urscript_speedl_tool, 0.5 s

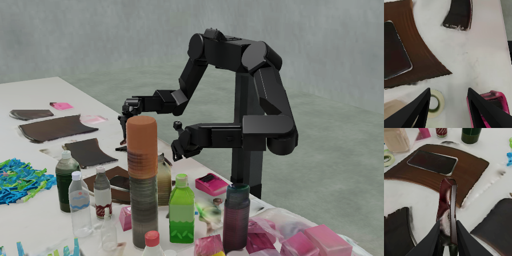R -284 673 1731, -8 63 -77, -99 3 13, 21. L -44 663 1488, -33 79 51, 84 -1 55, 50. Base. Camera 800, 0 34 94, 100 0 0

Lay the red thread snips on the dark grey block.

speedl(in_tool([-0.060, 0.135, -0.012, -0.35, -0.05, 0.28]), a=5) # right
rq_move(228) # right
speedl(in_tool([-0.130, 0.035, -0.045, 0.15, 0.00, -0.17]), a=5) # left
rq_move(124) # left
set_base([0.000, 0.000, 0.000])
